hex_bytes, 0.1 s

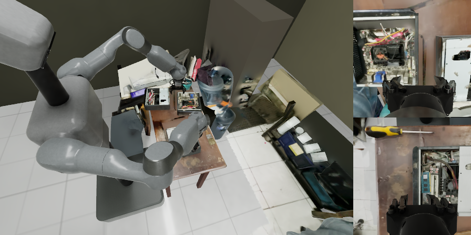R 102 944 445, 0 100 0, -27 0 96, 51. L 9 945 929, 0 98 21, -100 0 -1, 89. Camera 1024, 0 81 59, 100 0 0

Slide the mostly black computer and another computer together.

8067FE83780080080071881A7FA84780080080072C
